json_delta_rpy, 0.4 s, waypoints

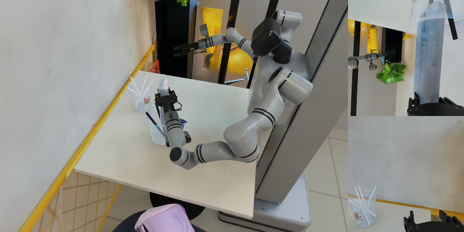R 510 -326 199, 92 26 -30, 27 -96 -1, 64. L 421 177 317, 47 -88 5, 88 46 -7, 37. Camera 166 910 963, 20 -67 -71, -96 -28 0

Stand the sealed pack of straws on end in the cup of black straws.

{"left": {"position": {"x": 1.4, "y": -4.8, "z": -45.0}, "rotation": {"roll": -0.2, "pitch": -0.1, "yaw": 0.2}, "grip": 0.31}}
